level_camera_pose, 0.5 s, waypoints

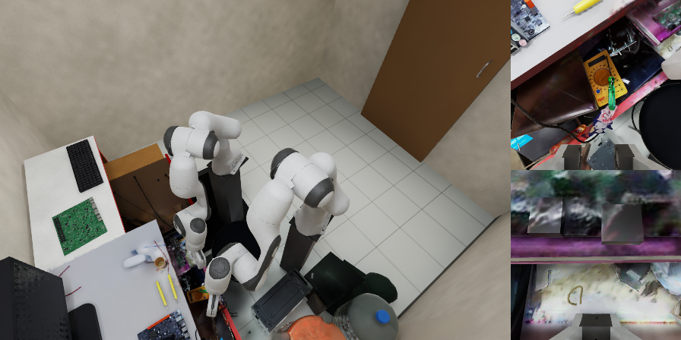R -314 1317 425, -23 96 -14, -52 -1 85, 0. L -166 1146 220, -18 98 -6, 7 7 99, 24. Camera 1429, 0 81 59, 100 0 0
R422829356477596486448499585000 L459787305482598494507507599024

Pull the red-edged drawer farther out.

R423827357477596486448500585000 L459787305482598494507507599025
